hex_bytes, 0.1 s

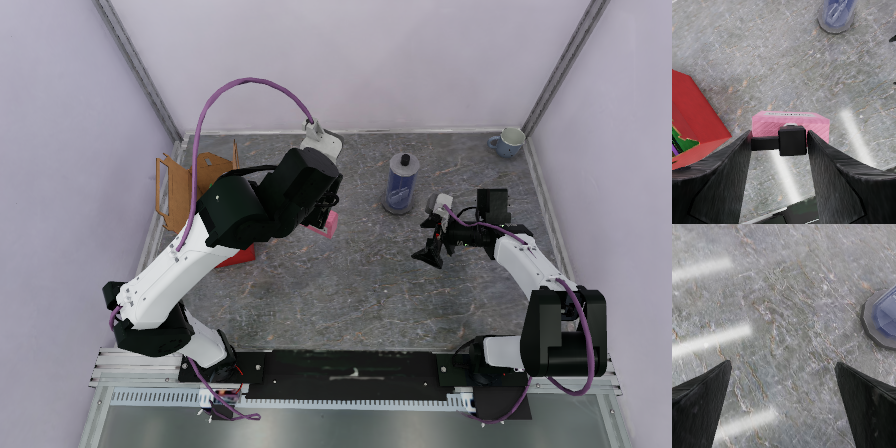R 175 845 434, -85 44 30, 34 1 94, 86. L -64 591 393, 24 60 76, 90 14 -40, 44. Camera 970, -3 87 50, 100 4 0

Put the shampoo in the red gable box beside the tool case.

80080080080080080000082D7637B682D82D7D7C8A
